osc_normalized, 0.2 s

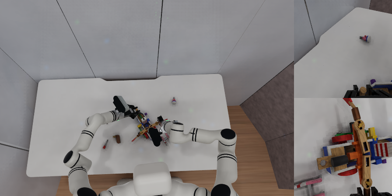R 384 -63 67, 38 16 -91, 83 38 41, 21. L 463 71 65, 37 -61 -70, -85 -52 0, 21. Camera 68 22 1350, 34 -1 -94, -3 -100 0

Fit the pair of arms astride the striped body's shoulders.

[0.000, 0.000, 0.000, 0.000, 0.000, 0.000, 0.25, 0.000, 0.000, 0.000, 0.001, -0.001, -0.004, 0.28]
